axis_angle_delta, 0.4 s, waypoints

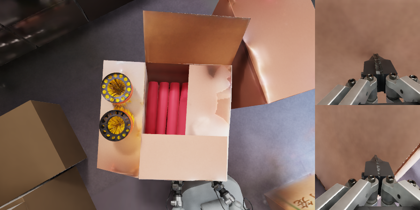R 243 -14 428, 88 30 -37, 43 -85 31, 0. L 316 214 429, 89 -25 -37, -10 -91 40, 0. Camera 723 268 1794, 8 -2 -100, -24 -97 0

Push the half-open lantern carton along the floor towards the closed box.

right position: 0.0 0.2 -0.1; rotation: 0.16 -0.17 -0.97 0.1
left position: -0.1 0.4 -0.2; rotation: 0.30 0.40 0.86 0.4
